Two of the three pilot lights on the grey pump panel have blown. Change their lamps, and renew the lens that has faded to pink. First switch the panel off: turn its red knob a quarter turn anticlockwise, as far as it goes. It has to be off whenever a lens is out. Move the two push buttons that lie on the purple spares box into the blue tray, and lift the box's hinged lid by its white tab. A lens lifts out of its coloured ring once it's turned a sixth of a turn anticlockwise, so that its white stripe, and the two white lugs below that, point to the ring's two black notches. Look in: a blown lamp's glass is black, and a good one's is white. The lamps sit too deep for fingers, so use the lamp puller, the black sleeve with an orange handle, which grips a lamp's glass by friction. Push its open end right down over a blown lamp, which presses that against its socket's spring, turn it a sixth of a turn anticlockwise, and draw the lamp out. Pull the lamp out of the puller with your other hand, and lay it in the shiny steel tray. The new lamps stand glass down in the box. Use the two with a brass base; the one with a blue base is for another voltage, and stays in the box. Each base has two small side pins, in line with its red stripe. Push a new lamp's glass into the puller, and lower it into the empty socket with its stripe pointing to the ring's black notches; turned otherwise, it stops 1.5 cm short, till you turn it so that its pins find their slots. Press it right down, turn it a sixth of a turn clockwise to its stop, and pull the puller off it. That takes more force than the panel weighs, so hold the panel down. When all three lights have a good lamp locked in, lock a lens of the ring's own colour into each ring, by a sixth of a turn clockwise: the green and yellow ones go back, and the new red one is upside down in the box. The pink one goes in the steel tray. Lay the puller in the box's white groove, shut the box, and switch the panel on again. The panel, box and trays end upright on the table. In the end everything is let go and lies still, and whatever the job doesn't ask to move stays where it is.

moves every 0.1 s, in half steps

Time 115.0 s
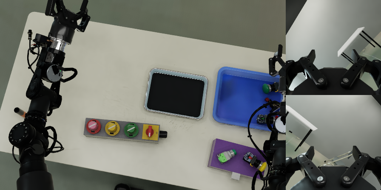C575 R622765365513487598575436482087e595756244 L448754403531482594437422506088e420750281

R495504485497490494474 L504504489496502509460
R490508469496480491474 L508508478489504520460
R490524435491470483484 L510518454485506531460
R484538409486460478500 L513528435482508538472
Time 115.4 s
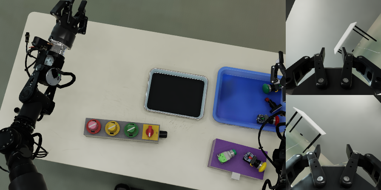C575 R619766359498489599572431494062e600756238 L450757398534493594448416513045e411749278

R486552389477458472500 L522542417478514547484
R483558381470458469500 L524546406477516553494
R480558380462462470500 L528546406479520553500
R483560383456466469500 L530546409479524551500
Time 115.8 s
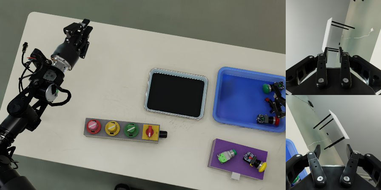C575 R613779332464519592550421535062e611747220 L457769377543527586488407535029e396740270

R481558384450472470500 L533542413478526549500
R481556385446480473500 L536536416480528548500
R480556386443488476500 L540536418480532546500
R480556388441494478500 L542536419481536542500
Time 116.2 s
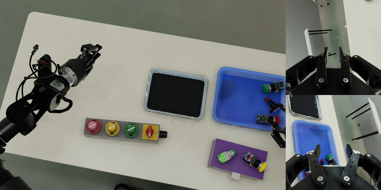C575 R608792309461559571530436571062e617733209 L465780359546556569529417548029e394731270

R477552396445500486500 L547536421481540540500
R479546406449506489500e501442484 L549538420481540540500
R480540422456510494500e500442498 L557538419480544536500
R484530436463510497500 L562540416479546532500e546458541
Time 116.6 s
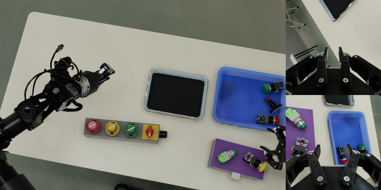C575 R604804289468583545532465588062e617722206 L474790341544579543565439546029e399725275

R485526442467512498500 L564542417479546528500e563436546
R484526446469516499500 L565538419481550528500
R480532447468518504500 L569540419480552526500
R481536449466518504500 L574544414478552522500
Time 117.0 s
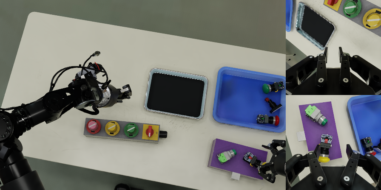C575 R601812276471592526545489589062e616715209 L487800322538592513588460527029e415716284

R485526472474514505500 L578548413479550520500
R487516494483512505500 L580552413478550516500
R496506503492506501500 L571552420478546512500
L561548434481540509500
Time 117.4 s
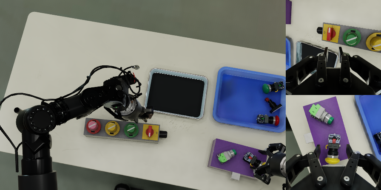C575 R599815273471594518551500586062e615713215 L501810306528595487596472502029e436715289

L539534458485530507500
L522524476489522504500e564512497
L509512494494510503500
Re497492507 L506502499
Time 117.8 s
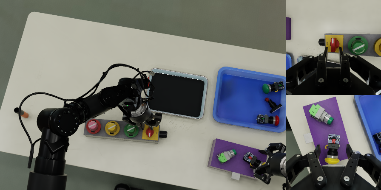C575 R599815273471594518551499586062e615713215 L505814301524594477596474492029e447718289

Re497492507
hold
hold
R501502496
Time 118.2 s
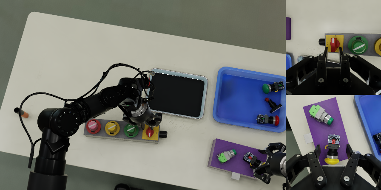C575 R599815273471594518551499586062e615712216 L506814301523594477596474491029e448718289

hold
hold
hold
hold
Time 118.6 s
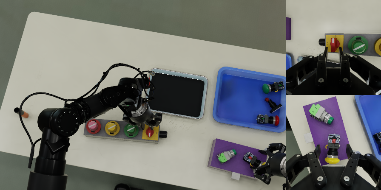C575 R599815273471594518551499586062e615712216 L506814301523594477596474491029e448718289

hold
R497520505500506500500 L505518493
R495540507500512498500 L508536488
R492548501496508499500 L508538486
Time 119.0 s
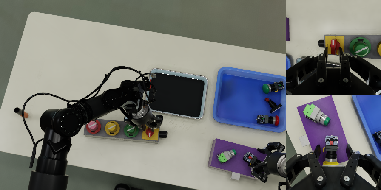C575 R598820275472594520556499583062e615713219 L507818300523594477596474491029e449720289

R488544500 L506532491e528502495
R492530501 L505522495e528492495
R496518499 L502510500
R498508500500500500460 L504502499502500500483
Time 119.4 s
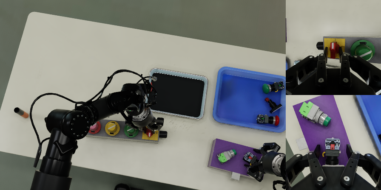C575 R597825275472594519556500583056e614716222 L507822299523594477596474491026e453720289

R500504498500500500460e497494509 L502502500502500500483
R500502498500500500471e497494509 L500502500500500500489
R500500500500498500481
R500500500500498500481
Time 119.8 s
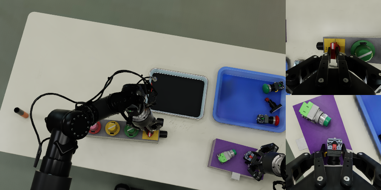C575 R597825275472594520556499583040e614715223 L507822299523595477596474491015e453720289

R500502498500500498481
R498482502500504498490 L500500500500488500500
R499462506500508500490 L500500500500474502500
R497452549504524499490 L500500500501460504500e500476498
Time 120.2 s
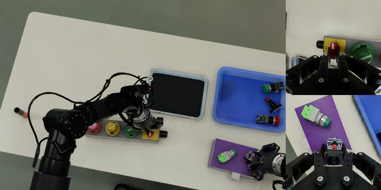C575 R597821276474594520561500579040e614713222 L508822299525595480597475505015e452719289

R493452585506538497490 L500500500499452506500e501472496
R482466615508548499490 L498500500499450506500
R479482632508554499490 L498500498499448506500
R481504631510556500490 L498500498497446507500
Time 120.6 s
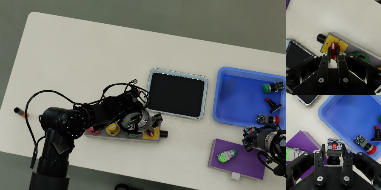C575 R595815301486593534587495549040e611715231 L508823299527596490589480542015e451715288

R481518629511558502490 L498500498495446507500
R481540623511556504490 L496500499495446505500
R478550626515554505490 L498500500497448505500
R481564607513546506490 L498500500495448505500
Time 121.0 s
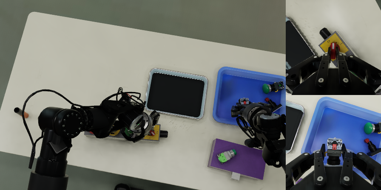C575 R592822327499589546600496509040e602727247 L508823299525597498565485574014e450715289

R480570595511538506490 L498500498494446503500
R487560561509528504490 L498500500494446503500
R490546532507520505490 L498502498492446503500
R498526511502510502490 L498502498494448501500
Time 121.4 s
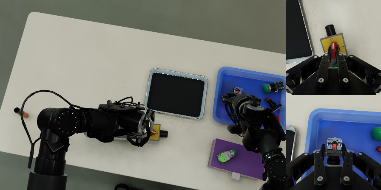C575 R590832338505586550599500490040e592739255 L507823299523597503531490595014e448717289

R501508504 L498502500494450501500
R501498504 L498502498494462501500e508494499
R501498504 L498502500496474499500e518482497
R501498504 L500500500500490500511
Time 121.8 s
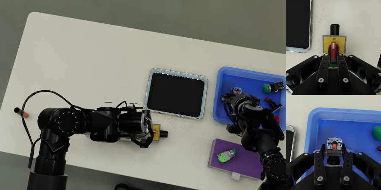C575 R590833338506586550599500489040e592740255 L507823299522597505506493600013e448717289

R502496502 L500500500500498502511
R500498502 L500498500500500500507
hold
hold
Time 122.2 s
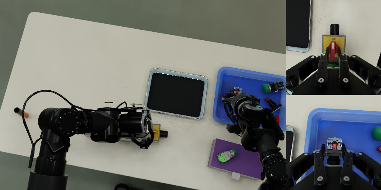C575 R590833338506586550599499489040e592740255 L507823299521598506506493600023e448716289

hold
hold
L496484501
L494470499
L494466499
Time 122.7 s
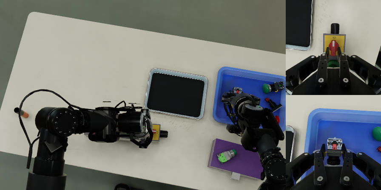C575 R590833338506586551599499489040e591740255 L507820299521598506505493600023e447714289

L494468499e510452488
L496480499e516462489
L501490504
L501500496
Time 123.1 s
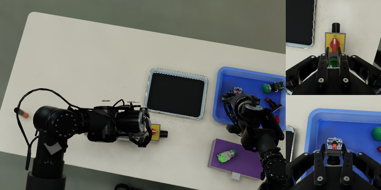C575 R590833338506586551599499489040e591740255 L506816299522597506505492600023e448708287

L501502496
L501502496
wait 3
R501518496502500502490 L472494501500502498525
R501536492504500501490 L446486504497502494525
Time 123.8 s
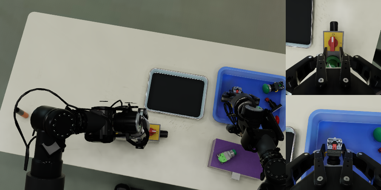C575 R590835339505585552599500489040e591741255 L503815298523597505507493600039e444707287

R502532487500500500514 L403482515496500489515
R499514492498498500508 L375480518495500485500e381466481
R502502500500500500505 L355486518493496483500e366474467
L356486522494498481500
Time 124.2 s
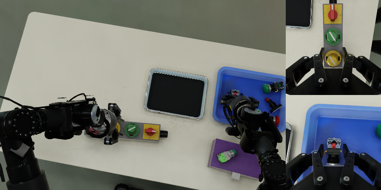C575 R590837338505585552599500490048e591743254 L482813301532595501509496599047e425702284

L359496519494496479500
L365504520493496481500
R499478484 L405516515494496487500
R497454470 L441524513498496490500
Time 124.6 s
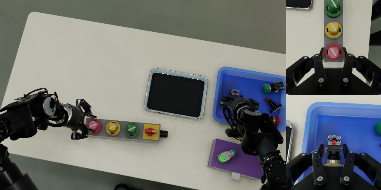C575 R589836336505585552599500489048e593742254 L457813304544590496509499600047e406705277

R501442471502494498500 L474518503499498494500
R503446473499490496500 L486508501
R513456461496476489500
R521464449494462481500
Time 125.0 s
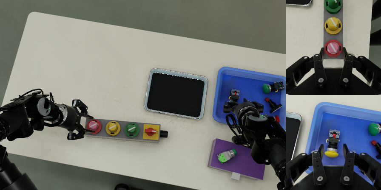C575 R590826328503586551600494504048e601731247 L454816304547588496509500600047e404707276

R529470436494454477500 Le511492506
R526472430494450477500 Le513492506
R522476429492448477500
R517476434494446477500
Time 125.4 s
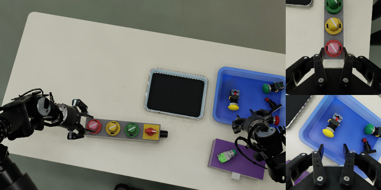C575 R594821313500588547588478542048e608721239 L454815304547588496509500600047e406706277

R511478439494446479500
R508480442494446481500
R502482445496446480500e515474459
R500484445498446480500e513478459 Le516492507
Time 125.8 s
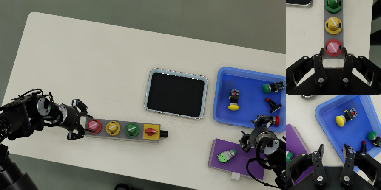C575 R595818301495590543558468575048e611714232 L454816304547588496508500600047e406706277

R492486446497446482500 Le516492507
R490488447496444480500
R485486448499444482500
R480488447499444484500
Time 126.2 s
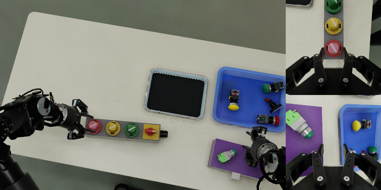C575 R592816290491592538517464592048e612709226 L454816304547588496509500600047e407705278

R474490448499444484500
R470494448499444486500
R464500456500446488500
R463504462502450487500 Le516494507
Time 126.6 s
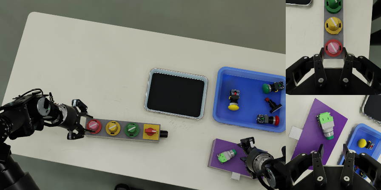C575 R586815280487593533474465590048e612707222 L454816304547588496508500600047e408705278

R471508477501462492500e502504500 Le516494507
R484510491499476496500
R495508497500490498500
R498504498
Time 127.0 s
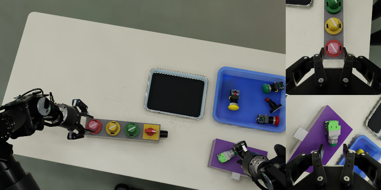C575 R583817278485594531460465585048e612708223 L454816304547588496509500600047e409704278

hold
hold
hold
hold
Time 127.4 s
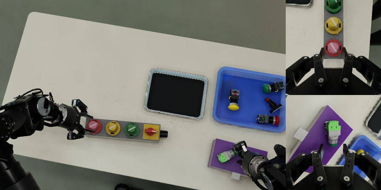C575 R583817278485594531460465585048e612708223 L454816304547588496508500600047e409704278

hold
R496520503 L510518498
R491538508 L520536498
R491542506 L517532495
R493536505 L509520494
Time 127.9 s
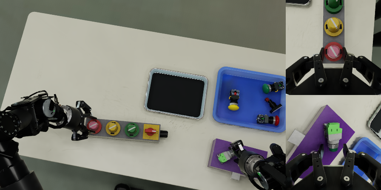C575 R582823280485594532460465585048e611711228 L457821304547588496508500600047e412707281

R497522505 L504510499500500500472
R498512502 L502504500500500500472
R498506502500500500465 L500500500500500500483
R500504500500500500465 L500500500500500500488
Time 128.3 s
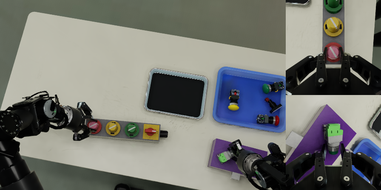C575 R581825280485594531460465585031e611712231 L457821304547588496509500600032e412708281

R500500498500500500477 L500500500500500500488
R502500498500500500487 L500500500500500500488
R502500498500500500487
R502500498500500500487
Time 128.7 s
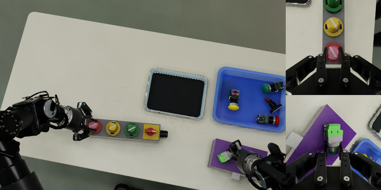C575 R581825280485594532460465585026e611712231 L457821304547588496509500600032e412708281

L500500500500488500490
L500500502500474500490
R502480500500502498490 L498500502500458500490
R504458501 L498500502500446500490
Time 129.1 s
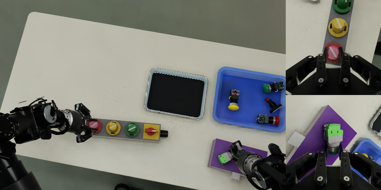C575 R582823280486594531460466585026e611711230 L457821304546588507485500599032e409707280

R534446530501512496490 L498500500500444500490
R564446551503522491490 L496500499500444500490
R585460580505528485490 L497500496498444500490
R594476595507534482490 L497500496498444498490
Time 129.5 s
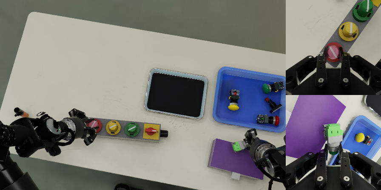C575 R596815291499594533473468591026e610708230 L457821305539588526445499584032e406707277

R586496606507538482490 L499500496500446498490
R576512608507540482490 L499502496500446500490
R557532614509538480490 L501502494498460500490
R543544616511538480490 L503502493498474498490
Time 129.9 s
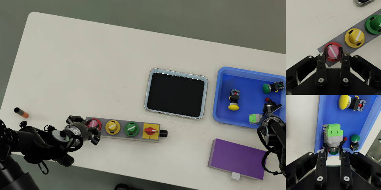C575 R612817314522590536497463593026e602715245 L456821305528588538420499560032e406710278

R516562601510532486490 L503502495500488498490
R499572587508526488490 L503502495
R491566550505516493490 L501478496
R488556523503508495490 L502456498
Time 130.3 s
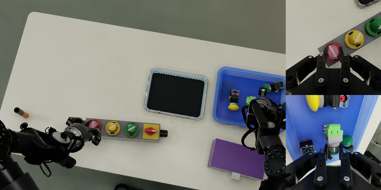C575 R613829329535586537509458590026e590731258 L457819304527588538418500558032e406709278

R497530507 L532460533502502498490
R496510503 L560474564504504497490
L592490585504508497490
L607502588504508497490
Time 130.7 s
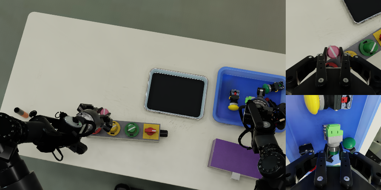C575 R613832329536586537509458590026e588735258 L470814318529587539419501559032e414708282

L622508582504508497490
L626512571502508498490
L636520555503510495490e585564530
L637528540503510495490e583578522
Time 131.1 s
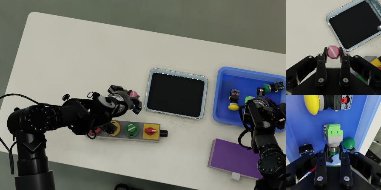C575 R613832329536586537510458590026e588735259 L496816332534585539423501564032e432717289

L623558517501508496490
L614574504503508495490
Re493492505 L578572494502508498490
Re493492505 L550558493500506498490e534570488
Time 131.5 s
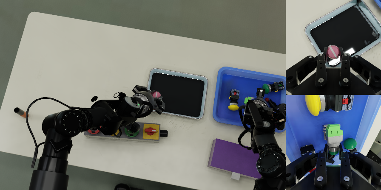C575 R613832329536586536510458590026e588734259 L515829335538584539426502568032e447732289

R501496504 L518532497e509544492
L503516493
hold
hold
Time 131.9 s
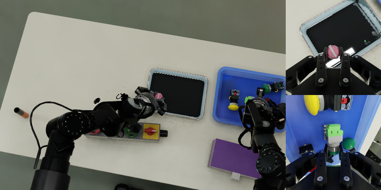C575 R613832329536586536510458590026e587734259 L516832334538584539426503568032e448736288

hold
hold
hold
hold
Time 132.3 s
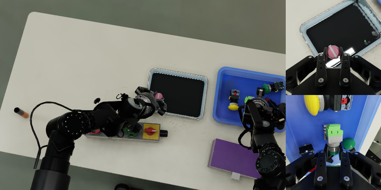C575 R613832329536586537510458590026e587734259 L517832334538584539426502568032e448737288

R500514500 L500514500
R500530500 L500530500
R500526498500502500514 L498524498500500500515
R500512498500502500514 L500510498500500500515
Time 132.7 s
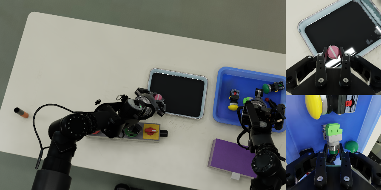C575 R612836329536586537510457590033e586737260 L516835334538584539426502568039e449739288

R502500500500500500510 L500500500500500500512
hold
hold
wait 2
R490476488 L490478490
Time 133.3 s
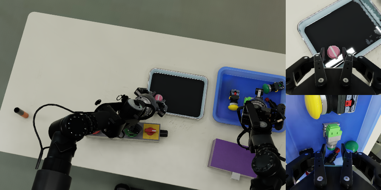C575 R613836329536586537510457590039e586737260 L517835334538584539427502568046e449739288

R480450477 L478456480
R475444474496492501511 L472444481501510506500
R476452470492482499511 L469446483502520512500e459454509
R473462438483468495507 L453440476504534520500e452438505
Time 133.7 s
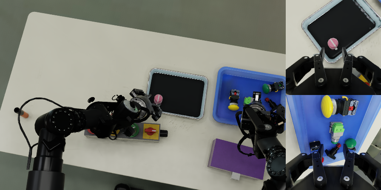C575 R607826321534587535500463593049e592723256 L510825327537587534435497576046e441728290

R466468411477456494500 L439434464500542524500
R459476394473448497500 L433438465500548524500
R460480389473444497500 L434444469502552524500
R462486391473444497500 L434458469500554524500
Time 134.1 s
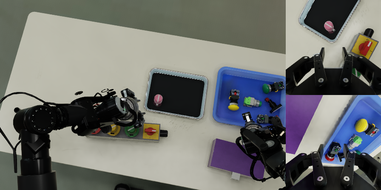C575 R599822300524593529462482591049e596709250 L497815318531593521470489595046e434713289

R463488397475442498500 L439464468498556521500
R464490399478442500500 L439474468497556519500e501436482
R464492399478442500500e498456478 L439482468497556517500e507444482
R463496395480440502500e496464480 L441490468495558515500
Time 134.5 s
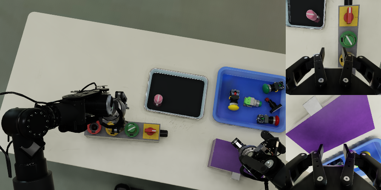C575 R591821279514597522425496567049e597701245 L484811310523597505514491599046e433702286

R463500395482438501500 L441498466492556514500
R466508398484446503500 L443514467494552511500
R467512408485450505500 L452524468493548507500
R479516439489464504500 L469526475493536505500
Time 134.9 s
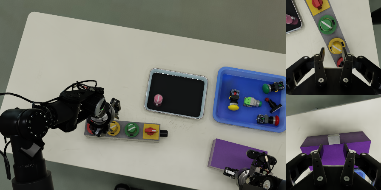C575 R585823260505599515405499533049e597698243 L474814304516598493550498587046e432700285

R490518467492476503500 L486526488494522503500
R498512486496488501500 L497516494498512500500
R501504494 L497506496e516496501
Le514494499
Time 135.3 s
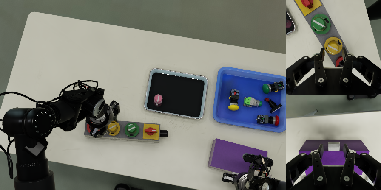C575 R584824257503599513403499525049e597699244 L472816303515598490556500583046e434702286

hold
hold
hold
hold
